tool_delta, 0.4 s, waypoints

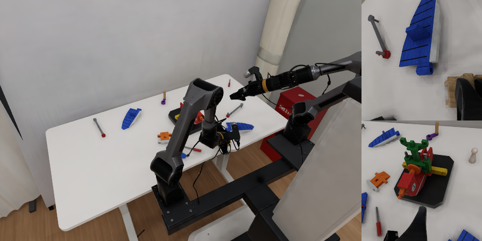R 259 594 820, -68 60 42, 63 19 76, 81. L 227 786 724, 51 60 61, 20 61 -77, 9. Camera 840, 0 68 73, 100 0 0

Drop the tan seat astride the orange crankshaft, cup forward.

R500500500500500500499 L515404375492484480491
